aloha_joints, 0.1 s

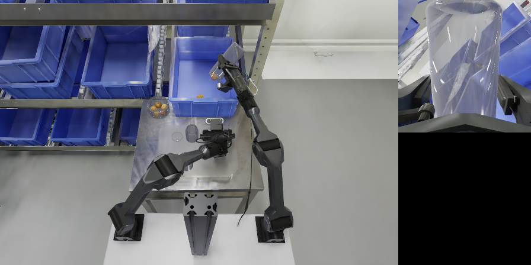R joints 12 136 -127 -36 -15 -99, 674 -116 297, 92 36 14, 34 -63 -70, 72. L joints -56 134 -106 53 50 -86, 429 -78 57, 74 1 -67, -2 100 -1, 72. Camera -192 5 1004, 55 0 -84, 1 -100 0
[-0.974, 2.331, -1.852, 0.928, 0.875, -1.503, 0.92, 0.210, 2.369, -2.210, -0.621, -0.257, -1.731, 0.91]

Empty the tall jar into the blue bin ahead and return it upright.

[-0.967, 2.368, -1.801, 1.026, 0.868, -1.635, 0.73, 0.205, 2.329, -2.223, -0.587, -0.240, -1.875, 0.71]
